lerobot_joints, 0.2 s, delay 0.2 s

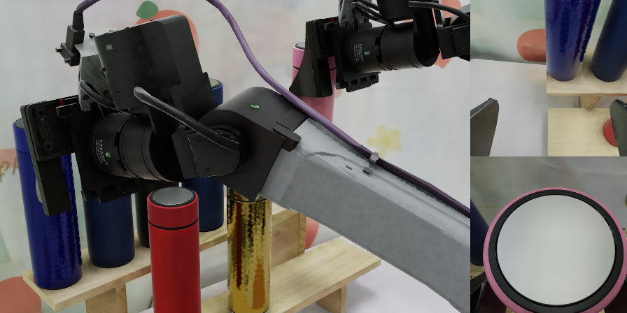R joints 35 71 86 -32 28 8, 338 -82 394, 96 11 -25, 11 -99 0, 64. L joints 31 49 72 -39 25 7, 258 307 371, 96 8 -25, 9 -100 1, 84. Camera -326 531 631, 76 -54 -36, -58 -81 0
{"right_j1.pos": 35.3, "right_j2.pos": 70.8, "right_j3.pos": 86.3, "right_j4.pos": -32.0, "right_j5.pos": 27.9, "right_j6.pos": 8.2, "right_grip.pos": 73, "left_j1.pos": 30.6, "left_j2.pos": 49.0, "left_j3.pos": 71.7, "left_j4.pos": -38.9, "left_j5.pos": 24.8, "left_j6.pos": 6.7, "left_grip.pos": 96}

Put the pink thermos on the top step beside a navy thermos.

{"right_j1.pos": 36.2, "right_j2.pos": 84.9, "right_j3.pos": 95.8, "right_j4.pos": -28.6, "right_j5.pos": 29.9, "right_j6.pos": 8.2, "right_grip.pos": 26, "left_j1.pos": 30.6, "left_j2.pos": 49.0, "left_j3.pos": 71.7, "left_j4.pos": -38.9, "left_j5.pos": 24.8, "left_j6.pos": 6.7, "left_grip.pos": 96}
